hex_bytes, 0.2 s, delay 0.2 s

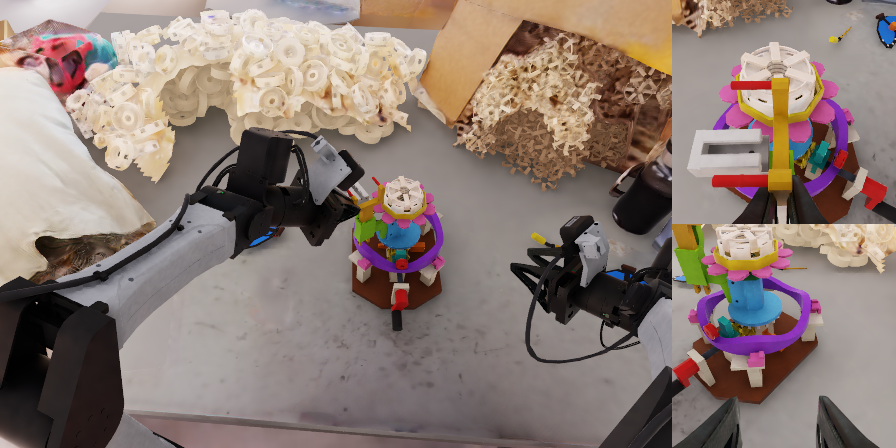R 286 566 378, -61 34 71, 76 0 65, 39. L 22 540 463, 75 51 42, 49 0 -87, 9. Camera 752, 0 78 62, 100 0 0

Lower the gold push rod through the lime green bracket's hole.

80080080080080080097D7F783E80086B8157C2EE3
